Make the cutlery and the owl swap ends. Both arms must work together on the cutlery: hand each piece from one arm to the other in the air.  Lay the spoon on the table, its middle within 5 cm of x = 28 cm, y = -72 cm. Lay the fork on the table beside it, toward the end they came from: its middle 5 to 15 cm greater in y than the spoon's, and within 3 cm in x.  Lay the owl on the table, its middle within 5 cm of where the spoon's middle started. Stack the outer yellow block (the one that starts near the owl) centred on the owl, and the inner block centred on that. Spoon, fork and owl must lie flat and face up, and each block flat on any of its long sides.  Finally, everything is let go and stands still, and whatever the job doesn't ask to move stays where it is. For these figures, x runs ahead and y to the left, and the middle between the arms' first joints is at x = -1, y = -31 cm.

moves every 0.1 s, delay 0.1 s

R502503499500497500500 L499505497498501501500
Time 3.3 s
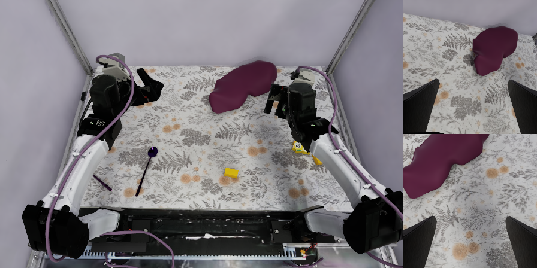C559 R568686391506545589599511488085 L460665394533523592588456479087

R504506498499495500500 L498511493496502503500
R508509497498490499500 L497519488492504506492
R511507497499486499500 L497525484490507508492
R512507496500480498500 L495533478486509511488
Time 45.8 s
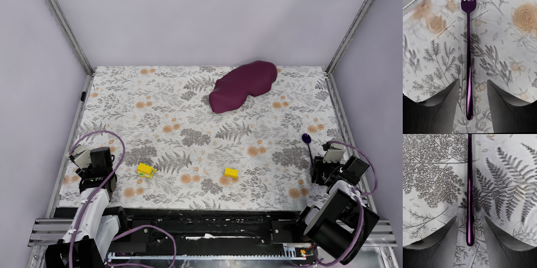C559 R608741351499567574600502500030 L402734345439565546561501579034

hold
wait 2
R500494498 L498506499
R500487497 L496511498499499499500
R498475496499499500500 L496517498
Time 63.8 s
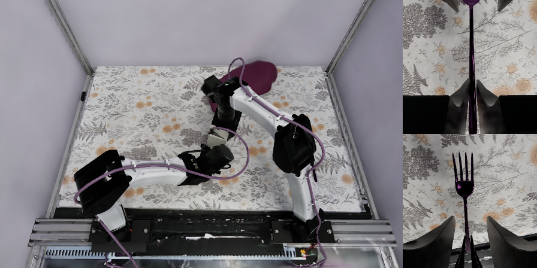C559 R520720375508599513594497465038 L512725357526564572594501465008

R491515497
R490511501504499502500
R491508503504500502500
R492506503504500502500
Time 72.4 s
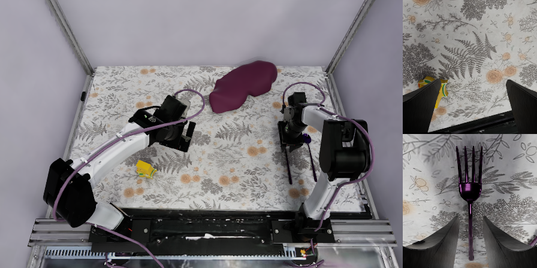C559 R584742374500599514600500499030 L478709365517587546594500465083

R500447502502500500536
R500437502503500500525
R500439499503500500533
R500446495501500500517
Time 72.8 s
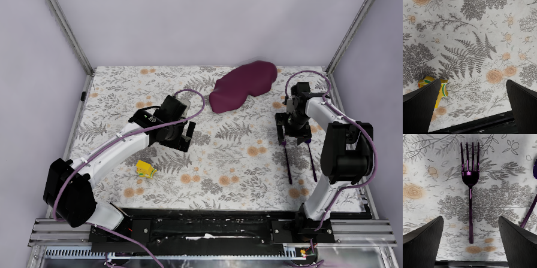C559 R584732377500599514600500499067 L478709365517587546594500465083

R500459491499500500513
R500468491
R500478492
R500484494
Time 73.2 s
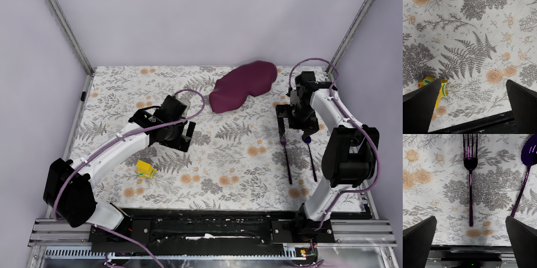C559 R584719377500599515600500499084 L478709365517587546594500465083

R500487497
R500488500504500500500
R500488501504500500500
R500488502505500500500
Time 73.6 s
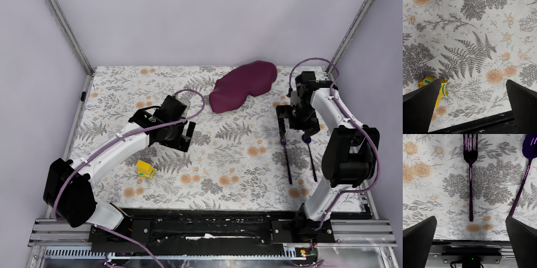C559 R584718375500599512600500499084 L478709365517587546594500465083

R500489502504500500500
R500492502503500500500
R500496502
hold
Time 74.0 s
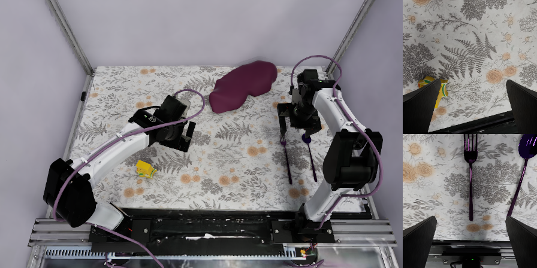C559 R584715375500599516600500499084 L478709365517587546594500465083

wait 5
R500502500
R500502500
R500502500
R500502500
R500502500
R500502500
R500502500
R500502500
hold
R500502500
hold
hold
hold
hold
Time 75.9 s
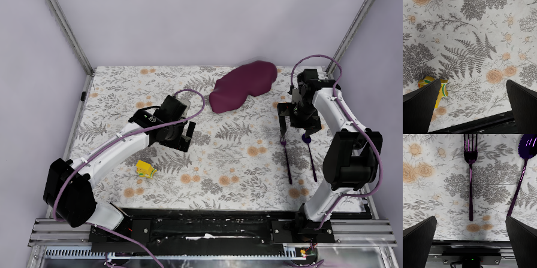C559 R584715376500599515600500500084 L478709365517587546594500465083

hold
hold
hold
hold
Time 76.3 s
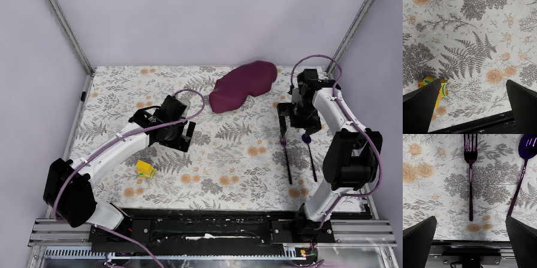C559 R584715376500599515600500500084 L478709365517587546594500465083

hold
hold
hold
hold
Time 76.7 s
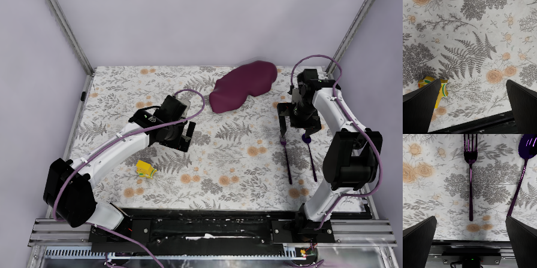C559 R584715376500599515600500500084 L478709365517587546594500465083

done
